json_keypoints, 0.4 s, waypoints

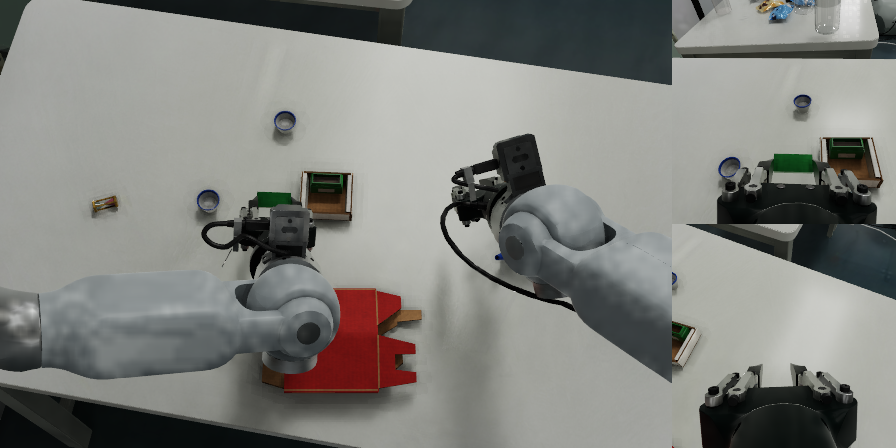R 624 -183 99, 54 19 -82, 34 -94 0, 31. L 603 66 60, 71 15 -68, 9 -99 -12, 43. Camera 104 -50 1204, 38 3 -92, 7 -100 0
{"right": {"points": [560.0, -205.4, 197.8, 615.5, -158.6, 98.9, 633.0, -207.0, 99.2]}, "left": {"points": [517.4, 48.1, 142.6, 606.0, 34.4, 56.8, 600.2, 96.9, 64.2]}}

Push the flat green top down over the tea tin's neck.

{"right": {"points": [560.5, -205.5, 198.2, 615.8, -157.8, 99.3, 633.7, -207.6, 99.5]}, "left": {"points": [509.7, 34.3, 142.6, 598.0, 25.5, 57.6, 593.4, 77.6, 63.8]}}
